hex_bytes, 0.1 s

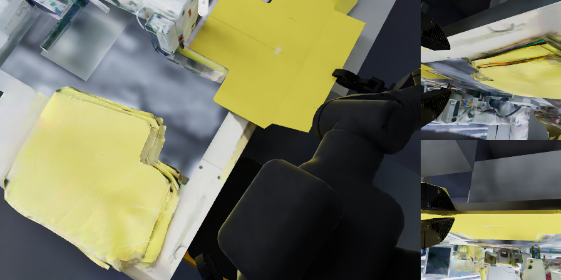R 441 1100 449, -73 35 59, -29 -94 20, 10. L -20 1036 -156, -46 30 84, -29 -94 17, 57. Camera 1145, 0 98 19, 100 0 0

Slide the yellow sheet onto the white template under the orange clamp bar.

7F28078048017F77E8FFF80080080080080080073C
